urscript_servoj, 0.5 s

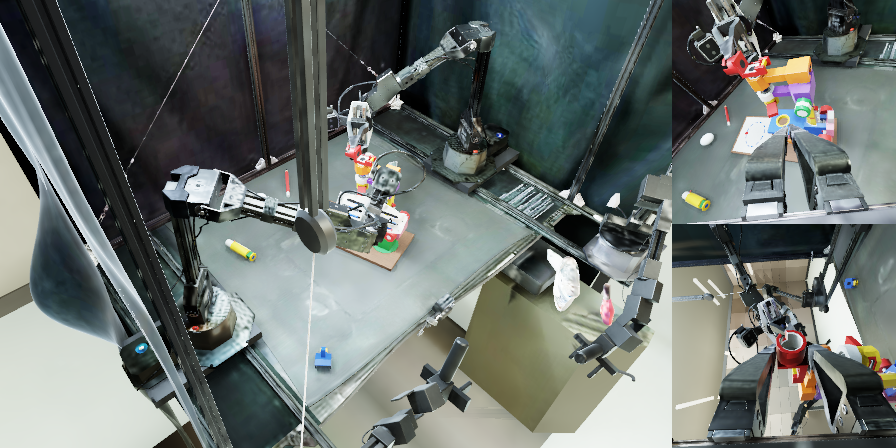R joints -32 2 31 103 68 -33, 38 -17 287, -56 83 -3, -2 -5 -100, 30. L joints -43 4 16 73 77 -91, -109 58 270, 61 -71 -35, -79 -55 -26, 0. Camera -682 661 1017, 54 -46 -71, -66 -75 0
servoj([-0.5572, 0.0400, 0.5442, 1.7971, 1.1929, -0.5845]) # right
rq_move(130) # right
servoj([-0.7501, 0.0611, 0.2789, 1.2683, 1.3494, -1.5909]) # left
rq_move(255) # left

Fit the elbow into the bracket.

servoj([-0.5567, 0.0542, 0.5532, 1.8131, 1.2025, -0.6074]) # right
rq_move(255) # right
